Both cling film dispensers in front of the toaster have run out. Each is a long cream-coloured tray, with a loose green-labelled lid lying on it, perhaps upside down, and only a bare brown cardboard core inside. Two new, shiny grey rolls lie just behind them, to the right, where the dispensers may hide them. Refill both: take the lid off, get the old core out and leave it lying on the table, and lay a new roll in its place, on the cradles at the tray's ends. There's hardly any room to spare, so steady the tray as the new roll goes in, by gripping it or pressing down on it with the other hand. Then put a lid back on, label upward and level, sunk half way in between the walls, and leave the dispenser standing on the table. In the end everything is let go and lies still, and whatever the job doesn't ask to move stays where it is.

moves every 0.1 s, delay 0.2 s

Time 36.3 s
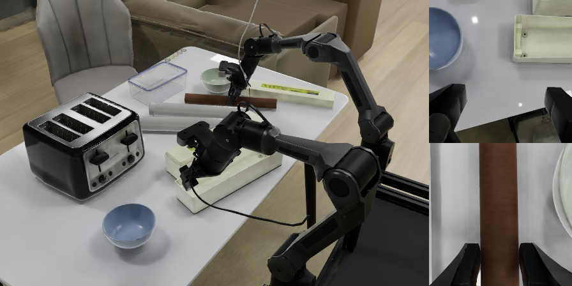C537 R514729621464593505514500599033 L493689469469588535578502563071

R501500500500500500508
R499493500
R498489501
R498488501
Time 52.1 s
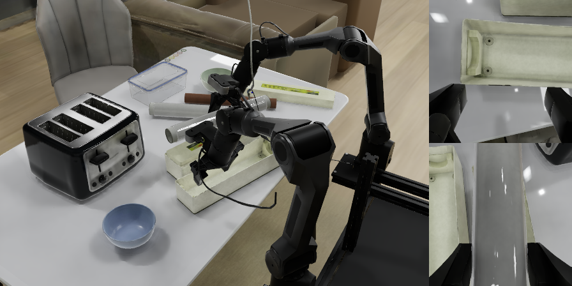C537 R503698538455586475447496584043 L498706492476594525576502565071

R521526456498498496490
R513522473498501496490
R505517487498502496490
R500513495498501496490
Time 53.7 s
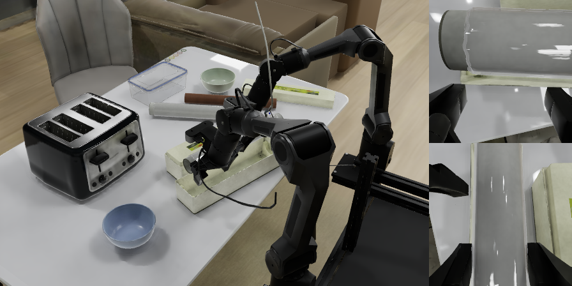C537 R513702519458586470438497579043 L498706492476594525576502565071

R500527499500501493490 L501525503
R500524500500501494490 L501526503
R500520500500501495490 L500521503
R500519500500501495490 L500517502
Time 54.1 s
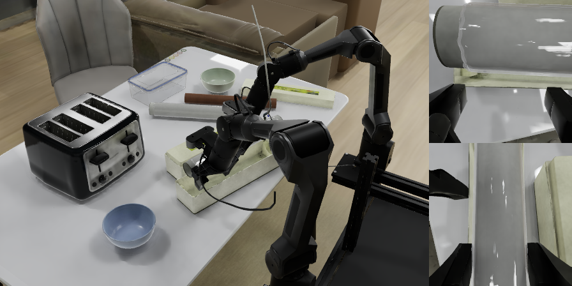C537 R513706519460587471439499579043 L499712492477594527576500565071

R501519500500501494490 L500514501
R502520500500501494490 L501514499
R502523500500501494490 L501510499
R502526500501500494490 L500507499
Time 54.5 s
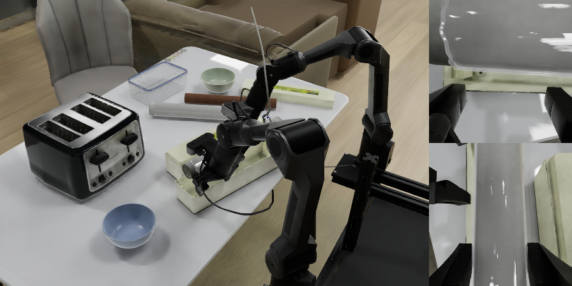C537 R513707519461588471439499580043 L499717493477593527576500565071

R502529500501500494490 L499504500
R502530500501500493490 L499504500
R502519499501500496490 L499503500
R502507499500500498490 L499503500
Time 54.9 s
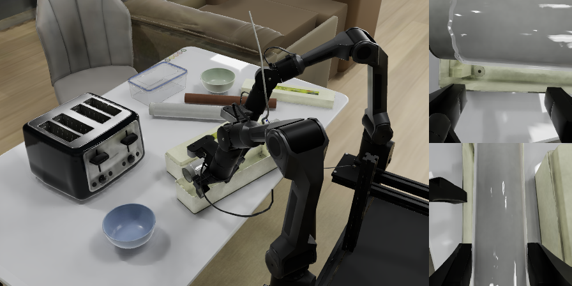C537 R513711519462588472440499580043 L499717493477593527576499565071

R502505499 L499504500
R502506499 L499504500
R502507499 L499504500
R502507498 L499503500
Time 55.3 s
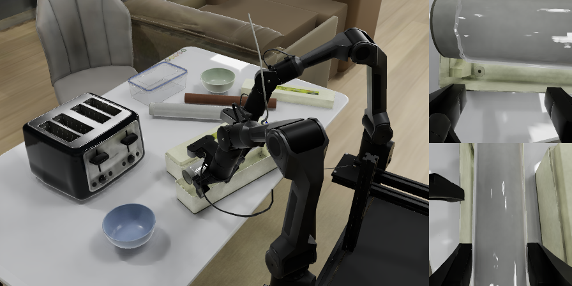C537 R513711520462588473440499580043 L499717493477593527576499565071

R502508498 L499503500
R502508499 L499503500
R502508499 L499503500
R502508499 L499503500
R502508499 L499503500
R502508498 L500503500
R502507499 L500503500
R502507499 L500503499
R502507499 L500503499
R500508497 L501505499
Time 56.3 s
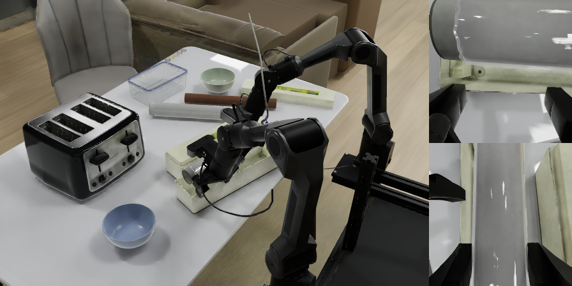C537 R513711520462588473440499580043 L499717493477593527576500565071

R499509495 L500507499
R497510493 L501507499
R495510492 L501507498
R494509493 L502507497
R493508494 L502507497
R493509494 L502507497
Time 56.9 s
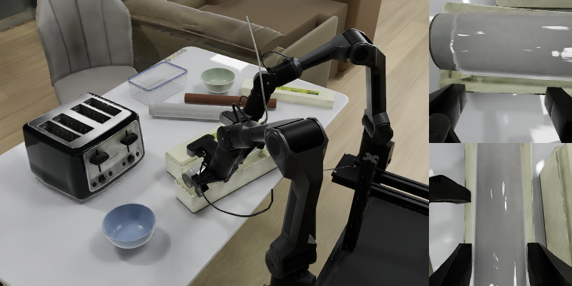C537 R512713518463589472440500580043 L499717493476593528576500565071

R493509494501500498490 L502507497
R495510495 L502507497
R497510497502500497490 L502507497
R498510498502500497490 L502507497
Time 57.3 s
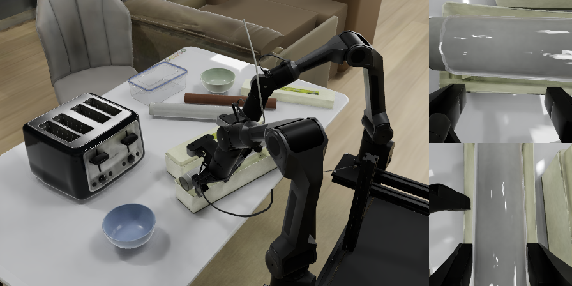C537 R510714516464589473440500580043 L499717493476593528576500565071

R497509498502500497490 L502507497
R497507497 L502507497
R497506497500499498490 L502507497
R497505496499500499490 L502507497
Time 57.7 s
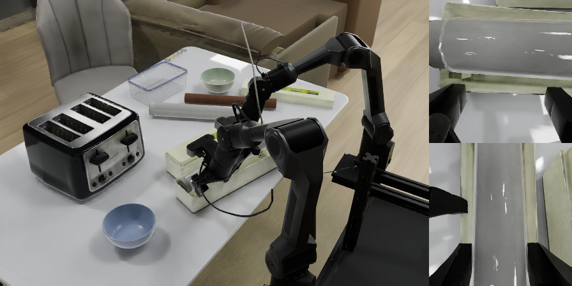C537 R509716516465590475440499580043 L499717494476593528576500565071

R496505495 L502507497
R496505495498500500490 L502507497
R495505494 L502507497
R495505495 L502507497
R495505495 L502507496
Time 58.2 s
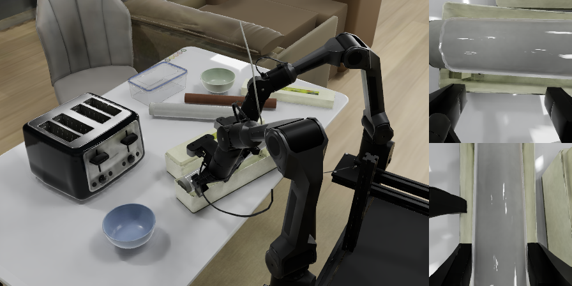C537 R509716516465590475439499580043 L499717494476593528576500565071

R496505494 L502507497
R496505494 L502507497
R495505495 L502507496
R495505495 L502507497
R496505494 L502507497
R496505494 L502507496
R496505494 L503507496
R495505495 L502507497
R495505495 L502507497
R496504495 L503507496
R496503495 L503507496
R496503495 L503507496
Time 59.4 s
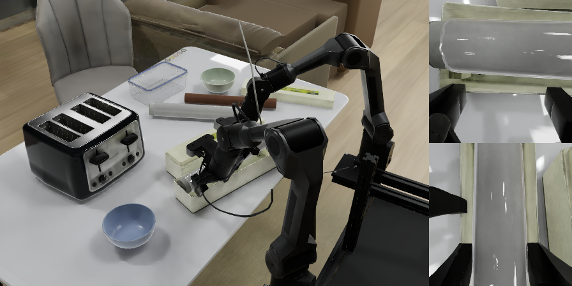C537 R509716516465590474440500580043 L498717494476593528576500565071

R496503495 L503507496
R496503495 L503507496
R496503495 L503507496
R497502496 L503507496
R498500497 L504507496498500498500
R499500497 L504507496498500498500
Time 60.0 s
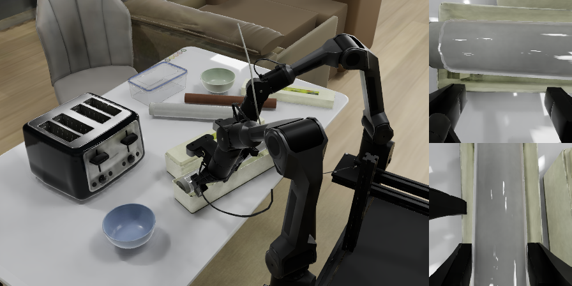C537 R509717516465590474440500580043 L498717494475593528576501565071

R499500497 L504507496498500498500
R499500497 L504507496498500498500
R499500497 L504507496498500498500
R499500497 L504507496498500498500
R499500498 L504507496498500498500
R499500498 L504507496498500497500
R499500498 L504507496498500497500
R499500498 L504506496498499498500
R500500498 L504506496498499498500
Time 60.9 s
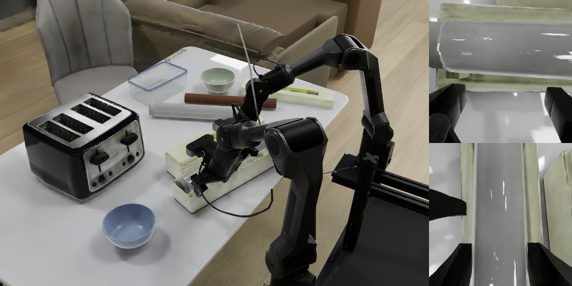C537 R508717516465590474440500580043 L498718494475593528577501564071

R500500498 L504507496498499497500
R499498498 L503504498499500498500
R497496498501499499490 L502502499499500499500
R497493499502498498490 L502503499
R498492500503498497490 L503503499
R502493502504498496490 L503502499
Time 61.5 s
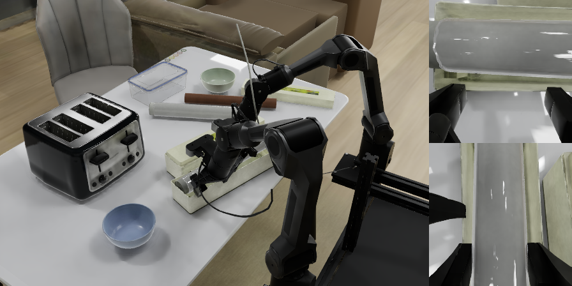C537 R507717515465590473439500580043 L498718494475593528577501564071

R503494503504498496490 L503502498
R503498503504498496490 L503502498
R504502503503499496490 L503502499
R504504502503500497490 L503502498
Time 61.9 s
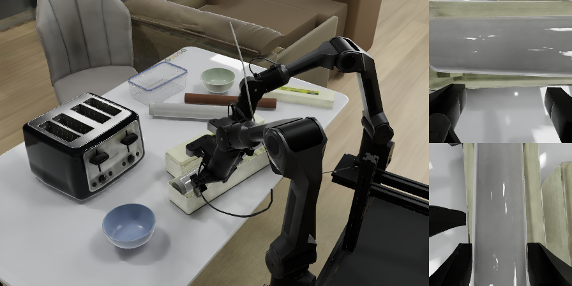C537 R506715515468591475438500578043 L498718494475593528577501564071

R504505502503500497490 L503502498
R503504502502500497490 L503502498
R502503502502499498490 L503502498
R502502501 L503502498
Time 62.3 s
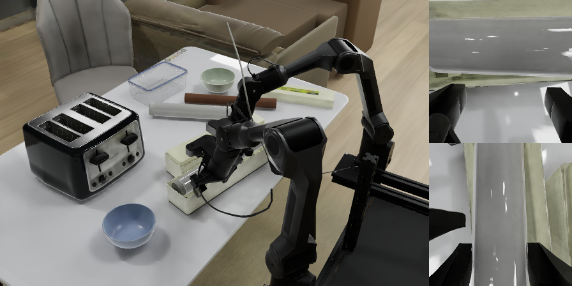C537 R505716514469592476438499578043 L498718494475593528577501564071

R501501501501500499490 L503501498
R501500500 L504501498
R501499500500500500490 L504502499
R502498501 L504501499
